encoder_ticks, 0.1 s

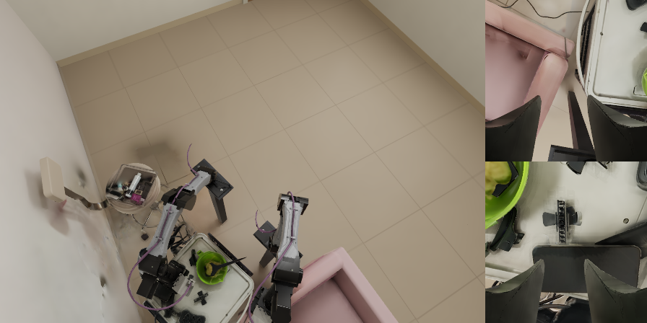R joints 27 136 126 -75 -29 -80, 401 35 88, -15 46 -87, 95 31 0, 42. L joints 35 64 71 -59 16 17, 236 350 245, 64 11 -76, 20 -98 3, 48. Camera 246 259 1342, -30 -30 -91, -71 70 0
2360,3599,3485,1197,1722,1143,42,2445,2781,2857,1378,2227,2243,48

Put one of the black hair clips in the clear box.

2373,3596,3467,1208,1721,1132,42,2445,2781,2857,1378,2227,2243,48
